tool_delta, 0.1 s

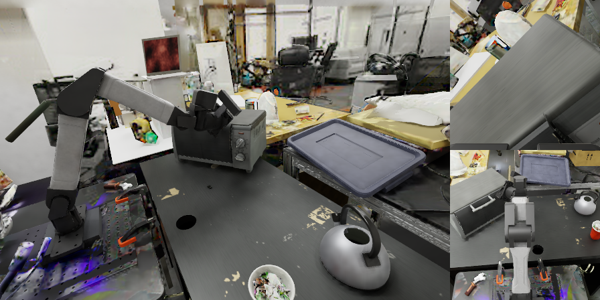R -52 278 801, 41 28 87, 55 68 -48, 0. Camera 475, -4 43 90, 100 10 0

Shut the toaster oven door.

R493515516495499501500
